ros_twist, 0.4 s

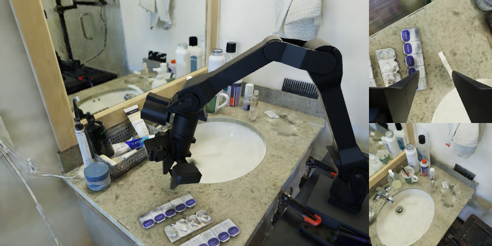R 377 220 70, 15 22 -96, 87 -49 2, 55. Camera 37 577 524, 54 -67 -51, -78 -62 -1

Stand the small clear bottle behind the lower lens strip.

twist: {linear: {x: 0.135, y: -0.370, z: 0.036}, angular: {x: 0.15, y: -0.30, z: -1.28}}
gripper: {position: 0.055}
